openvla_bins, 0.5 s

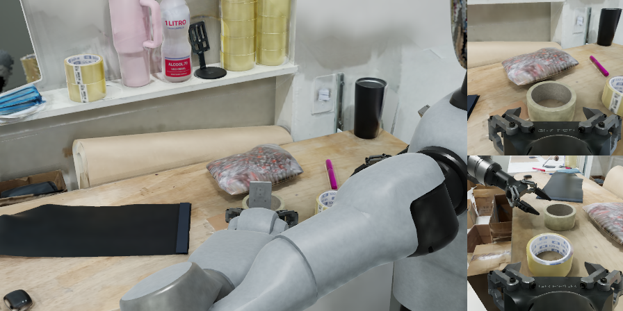R 276 86 1311, -84 55 4, -25 -45 86, 102. L 62 122 1254, 7 -5 100, 100 4 -7, 101. Camera 739, 0 -89 -46

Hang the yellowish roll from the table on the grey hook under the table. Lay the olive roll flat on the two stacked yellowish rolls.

88 153 128 128 128 129 249 132 126 172 128 128 128 249
